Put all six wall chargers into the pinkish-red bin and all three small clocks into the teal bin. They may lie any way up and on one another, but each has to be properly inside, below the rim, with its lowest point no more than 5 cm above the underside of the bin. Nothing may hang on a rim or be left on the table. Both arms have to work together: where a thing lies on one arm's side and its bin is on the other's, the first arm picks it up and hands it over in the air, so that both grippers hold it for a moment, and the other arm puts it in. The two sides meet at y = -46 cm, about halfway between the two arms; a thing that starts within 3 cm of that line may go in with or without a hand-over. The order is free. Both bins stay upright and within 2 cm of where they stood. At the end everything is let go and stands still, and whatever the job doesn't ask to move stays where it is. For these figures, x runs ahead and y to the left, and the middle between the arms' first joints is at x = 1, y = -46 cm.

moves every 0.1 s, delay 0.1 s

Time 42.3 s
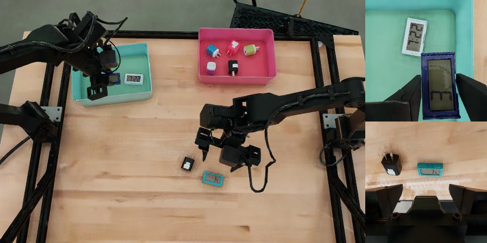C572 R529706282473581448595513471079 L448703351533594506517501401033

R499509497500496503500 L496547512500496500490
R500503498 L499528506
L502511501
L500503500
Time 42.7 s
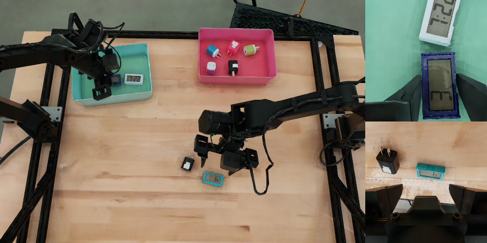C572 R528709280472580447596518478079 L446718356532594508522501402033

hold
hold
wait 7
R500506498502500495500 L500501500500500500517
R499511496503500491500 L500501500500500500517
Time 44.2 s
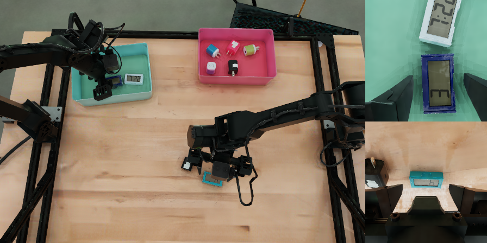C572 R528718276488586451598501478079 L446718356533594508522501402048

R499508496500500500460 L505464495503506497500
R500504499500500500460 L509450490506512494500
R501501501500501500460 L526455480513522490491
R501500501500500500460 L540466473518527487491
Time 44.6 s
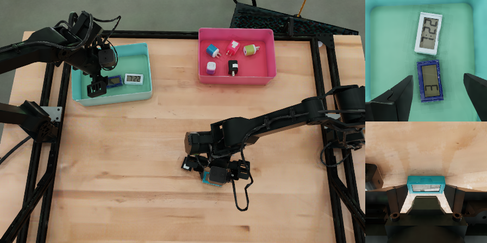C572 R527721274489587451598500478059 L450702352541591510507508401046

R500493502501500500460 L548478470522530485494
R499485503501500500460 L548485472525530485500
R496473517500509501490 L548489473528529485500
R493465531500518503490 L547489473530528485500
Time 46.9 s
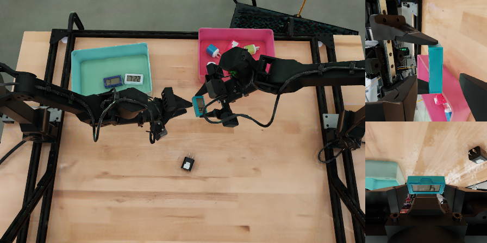C572 R516693324426565483523501403059 L510690322592534522467594493040

L524507506
L519506505
L512504503
L505502502500499500460
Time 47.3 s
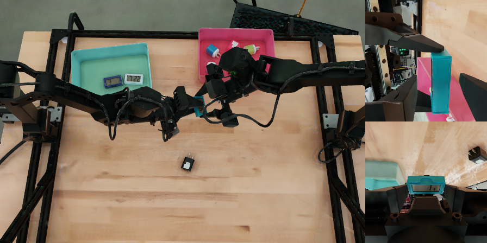C572 R516693324426565483523501403059 L517693324592534522467594493040

L502501501500500500460
L500501501500500500473
L500499500500500500485
L499500500500500500485
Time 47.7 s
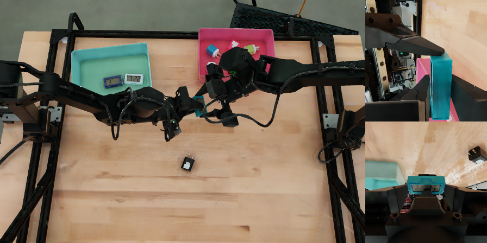C572 R516693324426565483523501403059 L518693324592534522467594493016

L500499501500500500485
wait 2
R500500500500500500522
R500499500500500501522
R500499500500500501518
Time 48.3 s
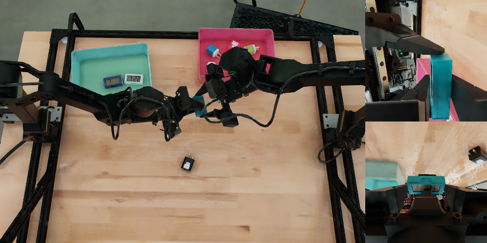C572 R516693324426565483523501403076 L518693324591534522467594493016

hold
hold
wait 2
L492498499
L484495497
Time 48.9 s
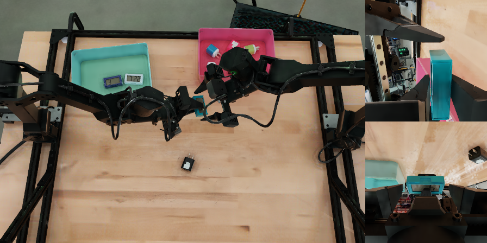C572 R516693324426565483523501403078 L517692324592534522467594493016

R505496496 L464497503491495503490
R511493493 L448498508482491507490
R505499474503492496500 L441501516473485510490
R497508458507484492500 L441505521470482512490
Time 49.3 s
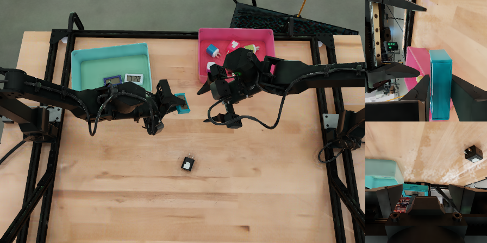C572 R518692320427566482525501403078 L499691327586546524462587470016

R492514453512472488473 L443508522467477513490
R490517459514464486473 L445509522467474514490
R489519464512460487484 L447508522469471514490
R490520465509459488500 L449507522471469514490
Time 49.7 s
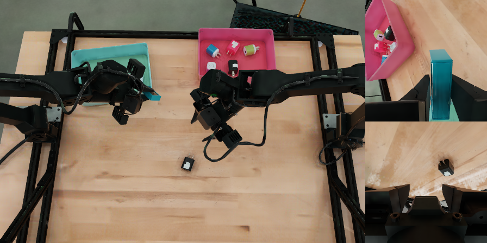C572 R514698302454581465567507426052 L476694337565572525468555423016

R491522469505464491500 L449507521473466514490
R492522474503469493500 L448507521476464514490
R494519483501480495500 L447507522480463514490
R496515490501489497500 L446508522482463514490
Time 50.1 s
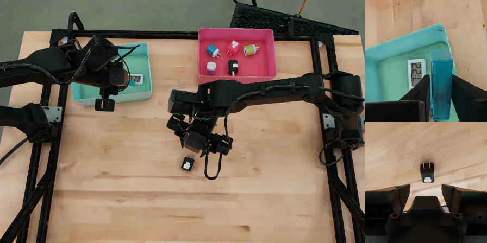C572 R511707292481587454593500463052 L456696346537590523505523403016

R498508496500496499500 L445513523485463514490
R499502498 L443518524488463514490
L453535521493470512490
L464550517495476510490
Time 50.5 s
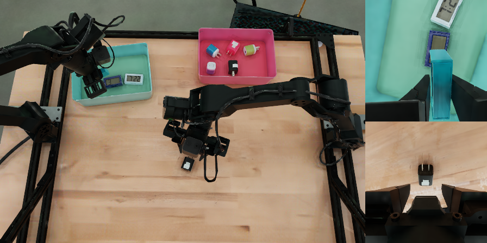C572 R510709291484587453594499465052 L434704355509598518549512413016

L481543509498488505490
L493527504499496502490
L500512500
L500504500
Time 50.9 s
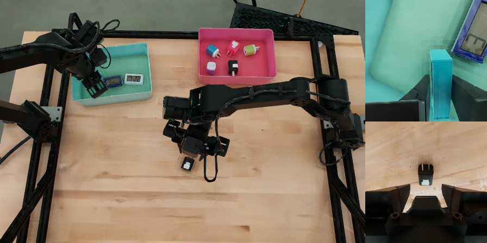C572 R510709291484587453594499465052 L430716358502598517557513419016

hold
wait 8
R499507498 L500500500501500500517
R498513495 L500500500500500500517
R496523489 L499501500500500500515
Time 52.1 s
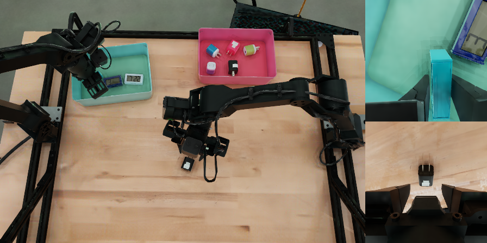C572 R510711290484587453594499466052 L430717357502598517557513419029

R494530485 L500501499
R495525488 L501492498
R497516493 L501484497
R498506498501500501460 L511469488500504495500
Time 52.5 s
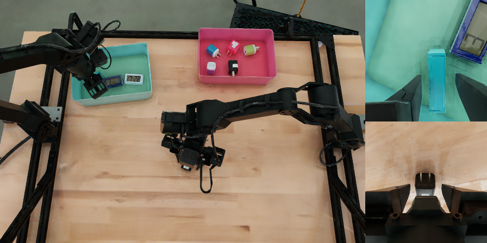C572 R508720285484587453594499466052 L430714357502599517556513418032

R499502499501500501460 L521458478500507490500
R500500499500500500460 L532458468501513481540
R500499500500500500469 L537463463502517474540
R500491501500500500469 L540470460504520471535
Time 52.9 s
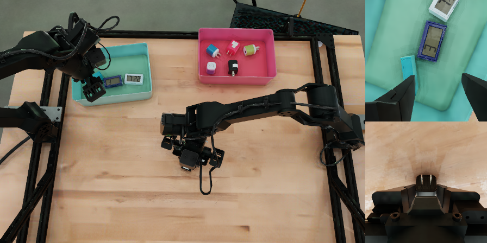C572 R508721285483587454594500466032 L439700347522596516548504412054

R500482500500500500469 L540473460506520470515
R503462505501502499490 L541477459507519470506
R507446509502504498490 L541478459508517470500
R515439523503506497490 L537482463507513476500
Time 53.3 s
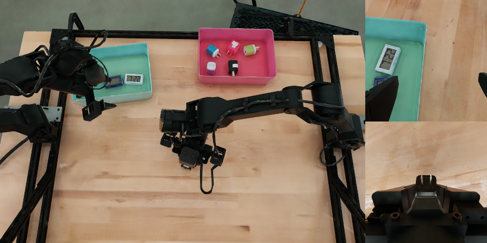C572 R509707287484588455593498464032 L458689329567573510518497402079

R522443534504507496490 L533484468506509481500
R530455548505509496490 L523488478504505488500
R534467556506510495490 L515493486502503493500
R538480561506510495490 L506498495
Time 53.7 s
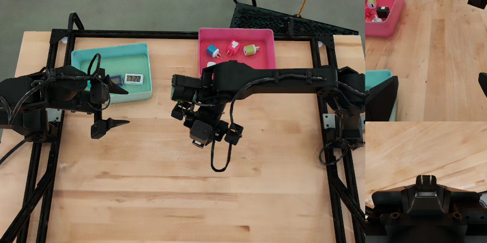C572 R520688304484591462588496453032 L467684319581559508509500400079

R538486563506510495490 L502499498
R539494564506511495490
R539498565506512495490
R539503564506512496490
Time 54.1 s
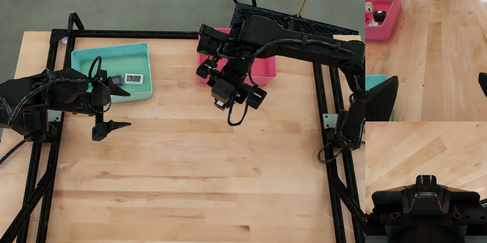C572 R535684330485595472579495440032 L468684318581558507508500400079

R539506564506511496490
R539512563506510497490
R538518562506510497490
R533534555505509497490
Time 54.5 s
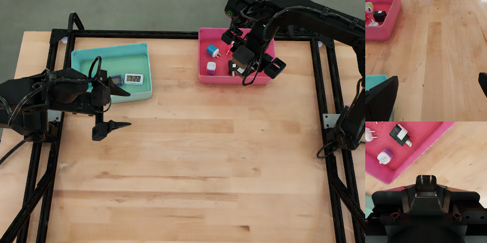C572 R552688355486597482570496428032 L468684318581558507508500400079

R528546549505508498490
R517559531504506499490
R509566519503505499490
R502550507501503499490
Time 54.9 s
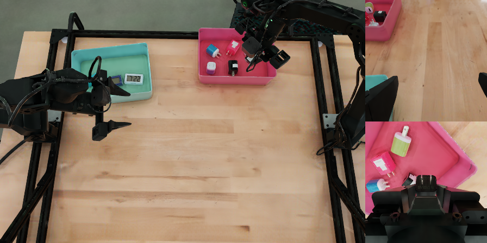C572 R560707368487598488564499423032 L468684318581558507508500400079

R500529503
R500512500
R500504500
hold
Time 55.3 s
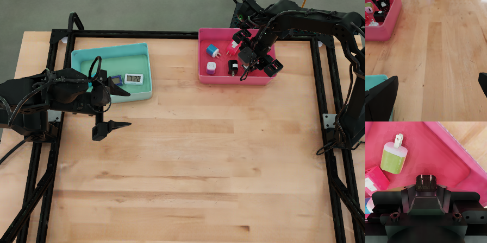C572 R560718369487599489562499422032 L468684318581558507508500400079

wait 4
R501501500500500500517
R501501500500500500517
R500501499500500500515
hold
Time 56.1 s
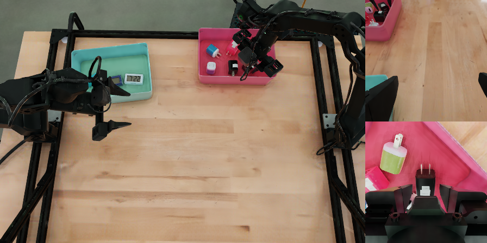C572 R560718369487599489562499422047 L468684318581558507508500400079

R501493500
R501485500
R501466500501503504500
R502452497500507506500
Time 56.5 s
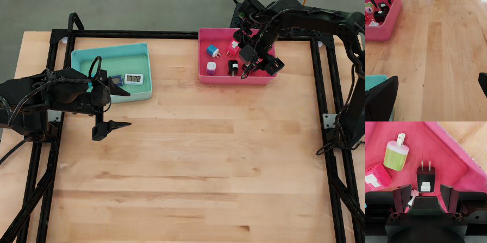C572 R561712369486598489561500421047 L468684318581558507508500400079

R500446484500514513532
R499449471500519518532
R498464456497522522520
R497477449496523524500
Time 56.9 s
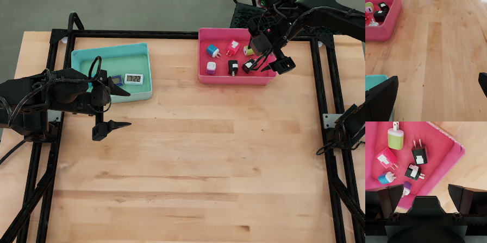C572 R560694361466594495542510410077 L468684318581558507508500400079

R495487443494523524500
R495488443493522525500
R496491442491520525500
R497492442490518525500
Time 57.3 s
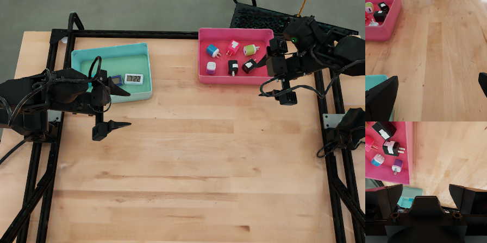C572 R558687335434575506504511401079 L468684318581558507508500400079

R497494448491514520500
R498494455493510515500
R499496470496506508500
R500497481498503505500
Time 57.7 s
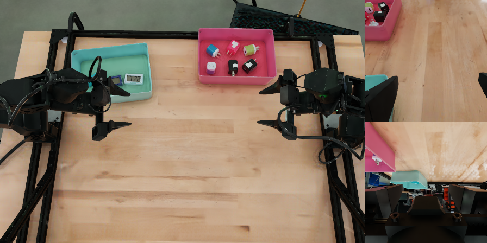C572 R557685319421561512487502401079 L468684318581558507508500400079

R500499492
R500501497
hold
hold
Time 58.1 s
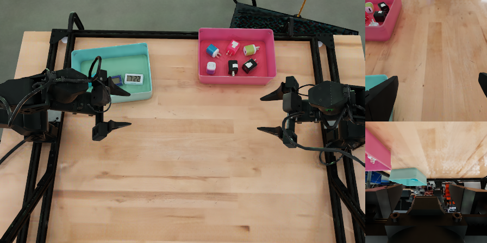C572 R557684315420558512486501401079 L468684318581558507508500400079

hold
hold
hold
hold
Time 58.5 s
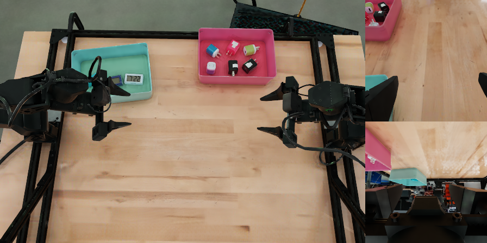C572 R557685315420558512486501401079 L468684318581558507508500400079

hold
hold
hold
hold
